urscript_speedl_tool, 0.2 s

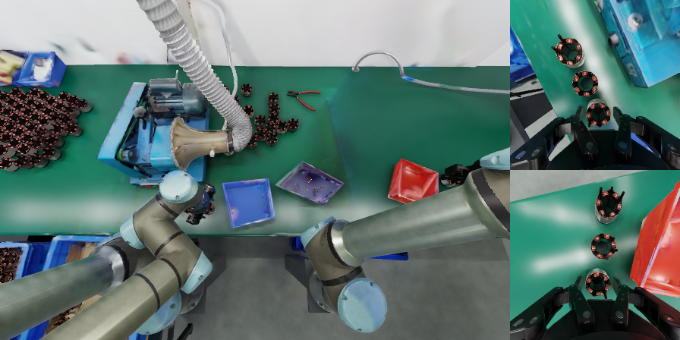R 774 760 221, -1 100 0, -97 -1 25, 66. L -178 759 110, 0 100 0, 42 0 91, 66. Camera 788, 0 95 32, 100 0 0

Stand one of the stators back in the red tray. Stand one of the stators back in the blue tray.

speedl(in_tool([0.000, 0.000, 0.000, 0.00, 0.00, 0.00]), a=5) # right
rq_move(154) # right
speedl(in_tool([0.000, 0.000, 0.000, -0.02, -0.01, -0.02]), a=5) # left
rq_move(154) # left
